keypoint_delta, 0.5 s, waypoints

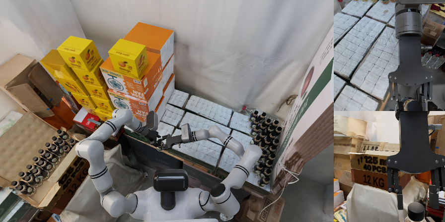R -58 1100 476, -92 39 -2, -3 0 100, 41. L -72 1055 475, 47 88 1, 2 0 -100, 46. Camera 1303, -2 84 54, 100 2 0

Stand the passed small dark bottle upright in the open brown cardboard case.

R500500500499500540501500460 L505513500501501505501501496
